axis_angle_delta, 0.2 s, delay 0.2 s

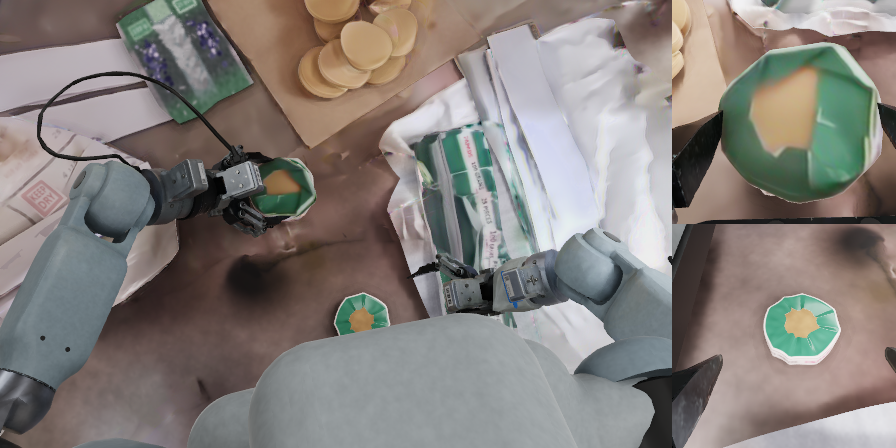R 151 -110 106, 0 77 -64, 100 1 0, 101. L 371 56 153, 6 -70 -71, -100 -9 0, 89. Camera 94 25 1429, 16 -3 -99, -20 -98 0

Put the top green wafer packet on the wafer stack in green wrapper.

right position: 0.0 0.0 0.0; rotation: 0.20 -0.59 -0.78 0.1
left position: -0.4 -0.3 0.9; rotation: -0.78 -0.54 -0.31 0.3; gripper: 8.2
